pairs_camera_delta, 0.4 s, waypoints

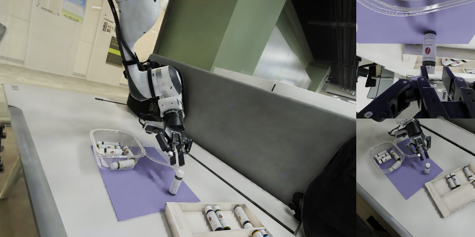R -2 133 565, 10 82 -57, 83 24 50, 27. Camera 345, 34 -91 -24

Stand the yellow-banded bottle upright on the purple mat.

position x=-38 y=-34 z=+5 rotation rx=+3.9 ry=-29.7 rz=+0.6 grip=-1
